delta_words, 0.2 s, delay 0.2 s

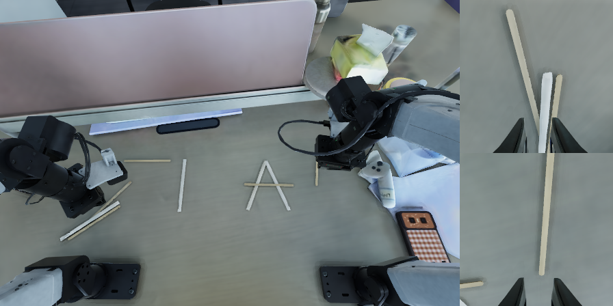R 244 484 206, 0 100 4, 98 1 -17, 19. L -325 490 120, -1 100 2, 65 3 -76, 19. Camera 554, 0 90 44, 100 1 0

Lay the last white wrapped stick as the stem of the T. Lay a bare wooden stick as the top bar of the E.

R right 2 down 31 near 9 tipnear 3 cw 3 tipright 1 open 1 L left 1 down 25 near 8 tipnear 2 cw 2 open 1
